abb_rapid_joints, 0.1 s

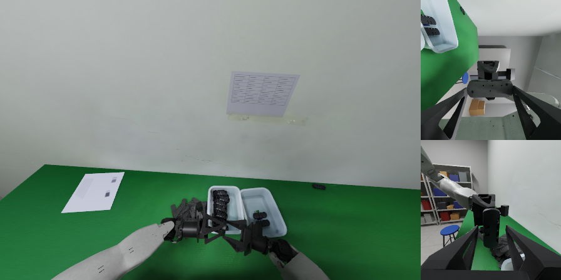R joints 18 -32 24 107 -27 19 45, 352 -18 313, 29 95 15, 96 -29 -2, 54. L joints 11 51 -55 -104 112 40 26, 354 11 311, 0 -100 -1, 1 -1 100, 85. Torso joints -99. Base. Camera 155 60 949, 76 -1 -65, 0 -100 2
T_ROB_R: MoveAbsJ [17.7,-32.0,24.0,106.7,-26.8,18.8,45.0], vmax, fine, tool0;
T_ROB_R: g_MoveTo 54.1;
T_ROB_L: MoveAbsJ [10.8,50.7,-54.5,-104.3,111.5,39.9,25.9], vmax, fine, tool0;
T_ROB_L: g_MoveTo 84.9;
Set_torso [-99.1];
Set_base [0.0,0.0,0.0];

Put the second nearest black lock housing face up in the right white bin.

T_ROB_R: g_MoveTo 47.0;
T_ROB_L: g_MoveTo 77.5;
